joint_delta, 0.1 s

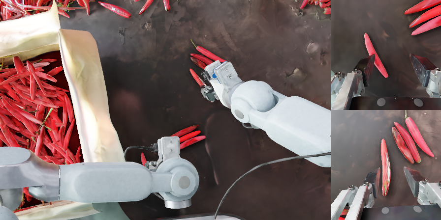R joints -39 45 -41 86 64 -29 18, 417 -177 51, 38 19 -91, 47 -88 0, 43. L joints 29 -75 73 -93 -112 -4 -80, 193 -12 53, 15 11 -98, -3 -99 -11, 57. Camera 167 -20 1242, 15 -2 -99, -11 -99 0

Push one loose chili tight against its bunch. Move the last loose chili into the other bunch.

R510495477506517511510501 L513498480508491464485501
